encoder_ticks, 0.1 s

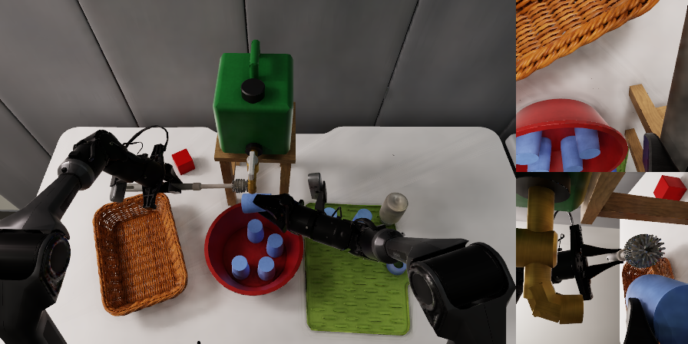R joints 19 112 -46 -55 -60 108, 359 1 193, 43 89 -19, -1 -20 -98, 37. L joints 1 107 -82 -30 59 -71, 415 204 160, 16 -43 -89, 98 -2 19, 14. Camera -6 -23 896, 54 4 -84, 5 -100 -2
2264,3327,1523,1419,1363,3276,37,2060,3268,1113,1710,2719,1238,14

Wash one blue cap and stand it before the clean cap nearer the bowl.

2264,3327,1523,1419,1364,3276,0,2110,3250,1174,1678,2714,1286,0
